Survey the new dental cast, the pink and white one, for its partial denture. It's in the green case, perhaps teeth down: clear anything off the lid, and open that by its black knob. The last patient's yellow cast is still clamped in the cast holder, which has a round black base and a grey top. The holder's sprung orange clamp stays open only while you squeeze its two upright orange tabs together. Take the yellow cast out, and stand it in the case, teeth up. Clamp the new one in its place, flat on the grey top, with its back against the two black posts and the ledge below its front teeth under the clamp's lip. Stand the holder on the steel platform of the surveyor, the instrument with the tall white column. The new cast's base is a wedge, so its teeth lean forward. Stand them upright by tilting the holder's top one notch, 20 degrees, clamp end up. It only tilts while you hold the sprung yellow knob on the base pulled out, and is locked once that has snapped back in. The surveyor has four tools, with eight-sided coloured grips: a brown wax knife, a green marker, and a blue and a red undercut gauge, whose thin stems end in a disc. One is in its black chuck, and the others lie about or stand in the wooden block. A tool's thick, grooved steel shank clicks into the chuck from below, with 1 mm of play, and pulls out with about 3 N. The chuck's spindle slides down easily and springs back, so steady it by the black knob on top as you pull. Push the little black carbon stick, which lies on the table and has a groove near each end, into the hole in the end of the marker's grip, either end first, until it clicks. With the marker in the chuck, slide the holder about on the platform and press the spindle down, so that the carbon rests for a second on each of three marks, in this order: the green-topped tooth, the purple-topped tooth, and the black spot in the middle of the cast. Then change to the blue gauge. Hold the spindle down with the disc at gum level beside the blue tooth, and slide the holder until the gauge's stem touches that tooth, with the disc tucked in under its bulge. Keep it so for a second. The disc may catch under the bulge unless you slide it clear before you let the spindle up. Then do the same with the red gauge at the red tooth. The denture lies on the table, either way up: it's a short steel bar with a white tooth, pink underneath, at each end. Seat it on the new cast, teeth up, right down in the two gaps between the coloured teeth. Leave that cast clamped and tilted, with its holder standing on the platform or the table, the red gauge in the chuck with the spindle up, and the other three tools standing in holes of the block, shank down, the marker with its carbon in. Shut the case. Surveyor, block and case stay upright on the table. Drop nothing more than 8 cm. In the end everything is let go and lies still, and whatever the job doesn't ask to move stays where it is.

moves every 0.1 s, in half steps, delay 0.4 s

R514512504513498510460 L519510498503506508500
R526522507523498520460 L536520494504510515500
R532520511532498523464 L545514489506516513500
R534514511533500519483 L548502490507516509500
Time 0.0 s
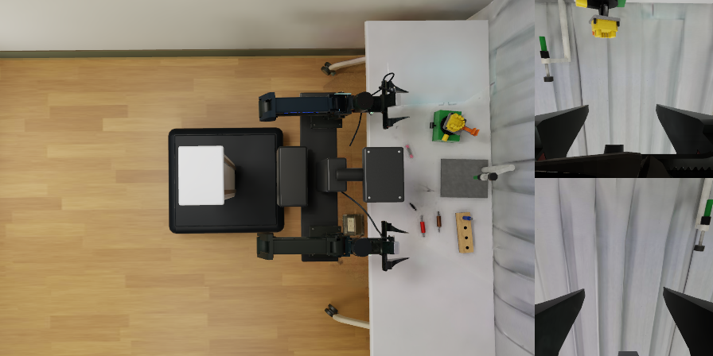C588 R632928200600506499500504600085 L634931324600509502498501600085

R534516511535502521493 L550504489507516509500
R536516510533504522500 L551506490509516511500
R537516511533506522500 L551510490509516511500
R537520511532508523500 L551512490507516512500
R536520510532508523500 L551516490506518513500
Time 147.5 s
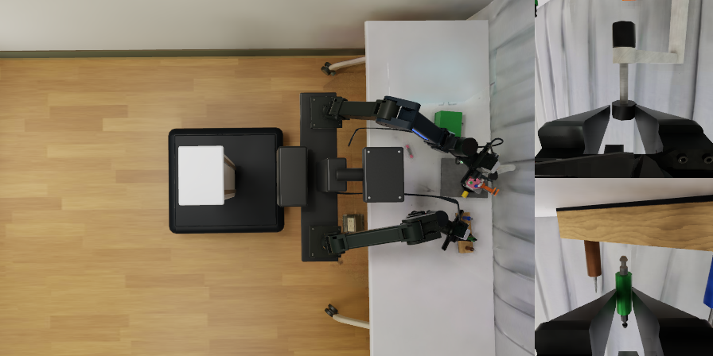C588 R709977200590508456544499590017 L707926259580517443558500582030

R500504500
R497506500
R497506500
R497504500
R497504500
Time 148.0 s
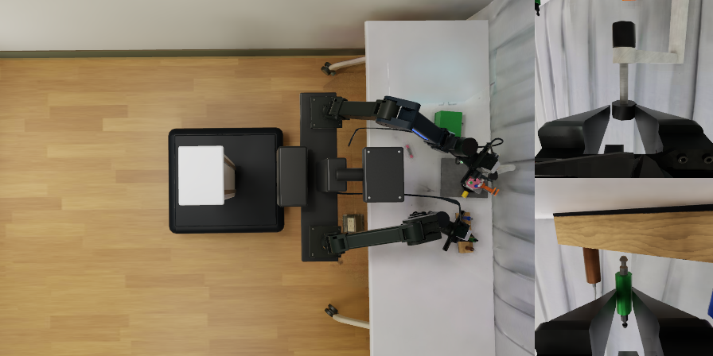C588 R710978199590508456544499590017 L707926259580517443558500582030

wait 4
R498502501
R495506504500500497490
R495512504
R497516502
R500514500
R503512500
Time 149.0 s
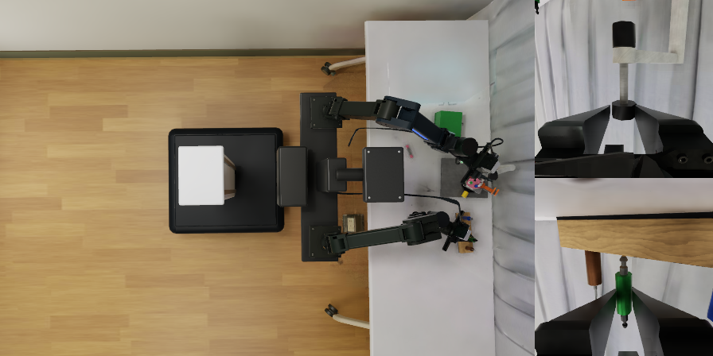C588 R710979199590509456544500590017 L707926259580517443558500582030

R500510500
R500512500
R500512500
R500510500
hold
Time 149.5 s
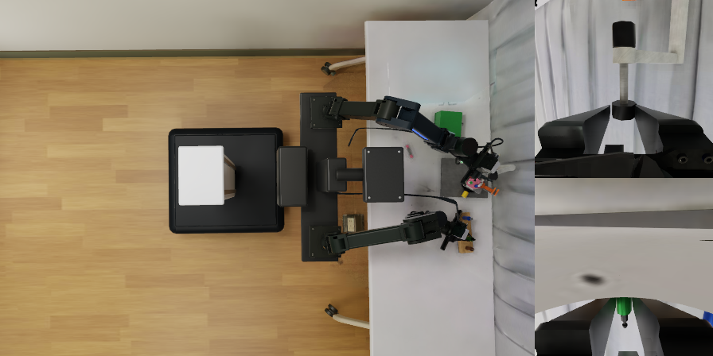C588 R709983200590508457543500590017 L707926259580517443558500582030

hold
hold
hold
R500500500
hold
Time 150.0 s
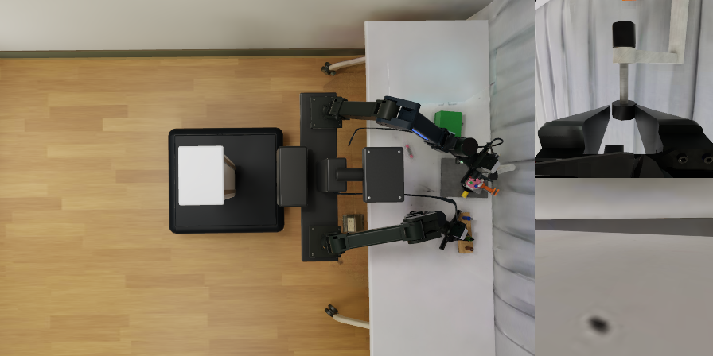C588 R709985200590508457543500590017 L707926259580517443558500582030

R500502500500500500516
R500500500499500498516
R500502500500500500512
hold
hold
hold
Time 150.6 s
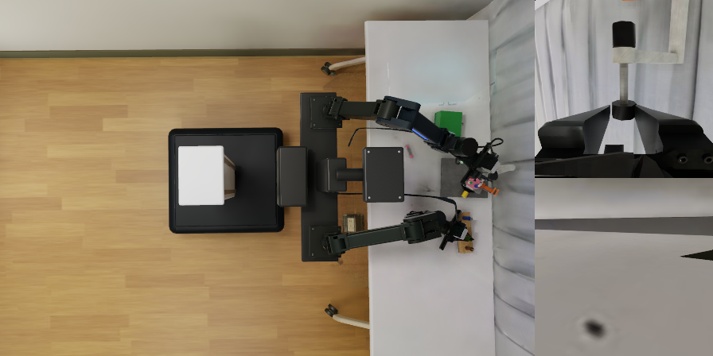C588 R709985200590507456544499590025 L707926259580517443558500582030

hold
R474500513
R450498524
R455490549502498499500
R471484564502494496500
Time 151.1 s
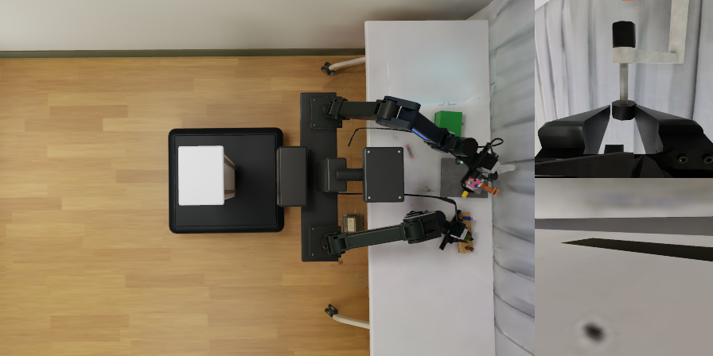C588 R709985200590507456544500590032 L707926259580517443558500582030

R485486545503494498500
R490492536
R495492535502498499500
R494494541501496502500
R496494537501494502500
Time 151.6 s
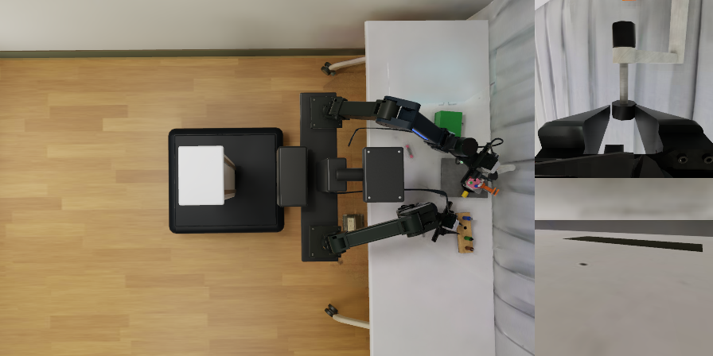C588 R701985209591509459541501591032 L707926259580517443558500582030

R497494522
R502498516
R510498513500498500500
R515496509
R513500510
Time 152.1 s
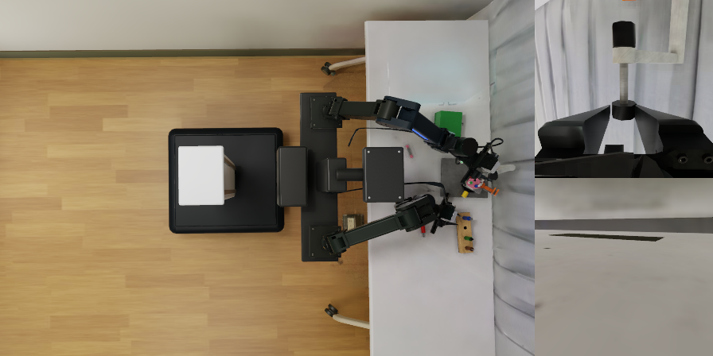C588 R699984218592510463538500593032 L707926259580517443558500582030

R514502512501496502500
R510504510
R505504506
R502502503
hold
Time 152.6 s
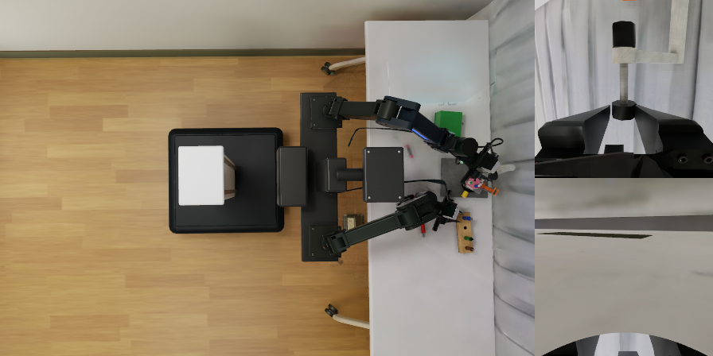C588 R701984220592510463537500593032 L707926259580517443558500582030

R502502503
hold
hold
hold
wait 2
R510502497
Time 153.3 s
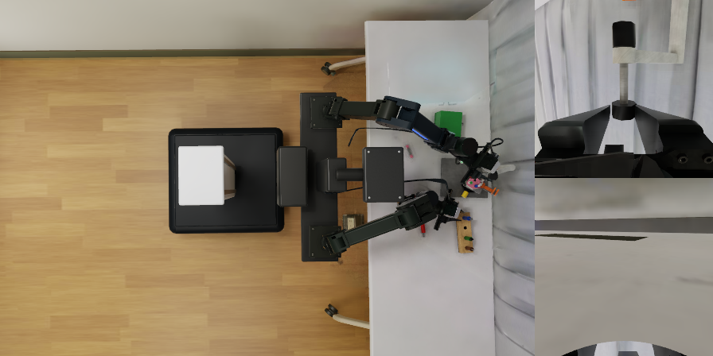C588 R702984221593511464536500593032 L707926259580517443558500582030

R521502491
R527502486
R529504485
R517504492498502501475
R505504496498502501475
R500500500498500501487
R499500498498500501491
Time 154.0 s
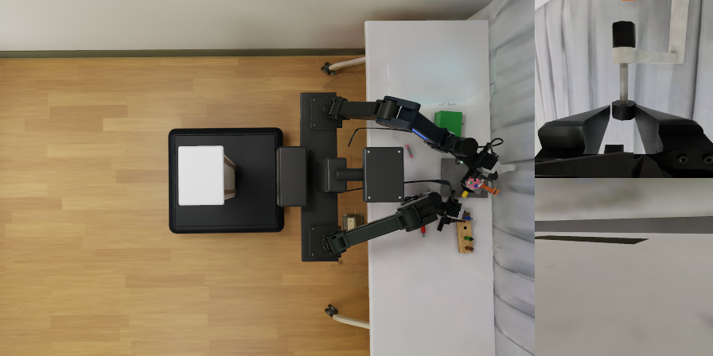C588 R707984220593510465536499593032 L707926259580517443558500582030

R499500498498500501491
R499500498498500501491
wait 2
R499486498
R500472500
R502460499
R502456499
R502472499
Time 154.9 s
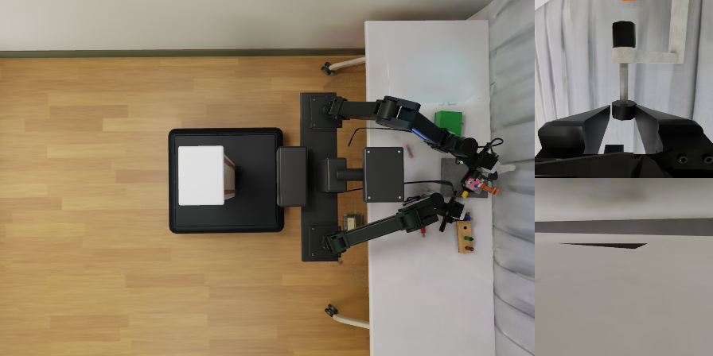C588 R708985220593511464536500593017 L707926259580517443558500582030

R502486499
R502494499
R503492498
R504492499
R504490499
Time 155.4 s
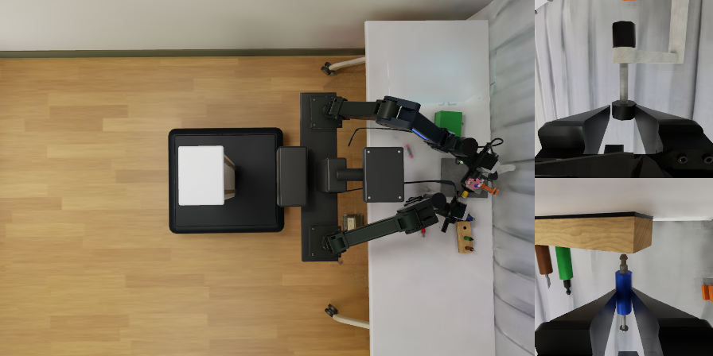C588 R708979220593512465536501593017 L707926259580517443558500582030

R503492500
R503492500
R502494499
R500496500
hold
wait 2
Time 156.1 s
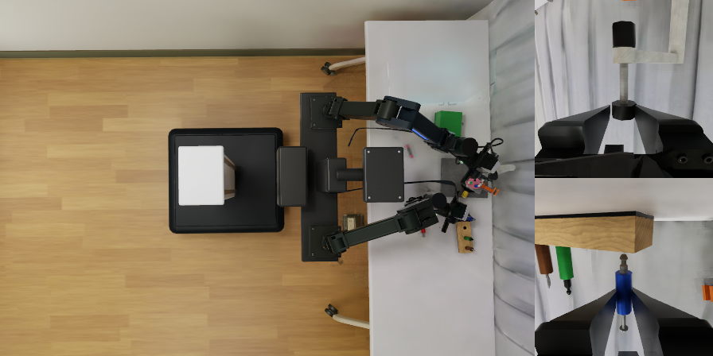C588 R708978219593512464536500593017 L707926259580517443558500582030

R479476512498496501490
R457452524496490501490
R459450532488478502490
R471466534481468502490
R481480533478462505490
R485480532477460503490
